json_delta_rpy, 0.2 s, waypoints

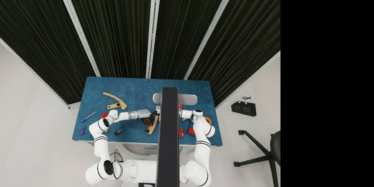R 369 -58 143, -65 46 -61, 49 86 12, 43, tips -9 70 134, -8 134 140, -15 90 84, -33 89 79, -52 94 76. L 364 -18 77, -56 -44 -70, 61 -80 2, 21, tips -7 70 134, -5 115 141, 5 84 87, 23 85 82, 42 91 79. Camera -11 51 1268, 48 1 -88, 4 -100 1

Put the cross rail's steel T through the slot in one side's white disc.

{"right": {"position": {"x": 0.1, "y": 0.1, "z": 0.1}, "grip": 0.47, "thumb": {"thumb_x": 0.0, "thumb_y": 0.5, "thumb_z": -0.1}, "index": {"index_x": 0.0, "index_y": -0.5, "index_z": -0.1}}, "left": {"position": {"x": -0.4, "y": 0.2, "z": 0.0}, "rotation": {"roll": 0.1, "pitch": 0.0, "yaw": 0.0}, "grip": 0.00, "thumb": {"thumb_x": 0.1, "thumb_y": -0.2, "thumb_z": 0.0}, "index": {"index_x": 0.0, "index_y": -0.3, "index_z": -0.1}, "middle": {"middle_x": 0.0, "middle_y": 0.0, "middle_z": 0.1}}}
